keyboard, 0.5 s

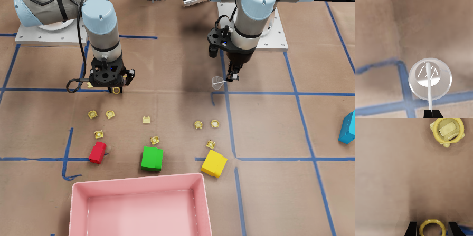R -155 789 550, 1 100 0, -100 1 -3, 29. L 214 752 579, -1 100 0, 14 0 99, 2. Camera 804, 5 87 49, 100 -6 0

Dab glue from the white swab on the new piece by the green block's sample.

R> x15 L> z34
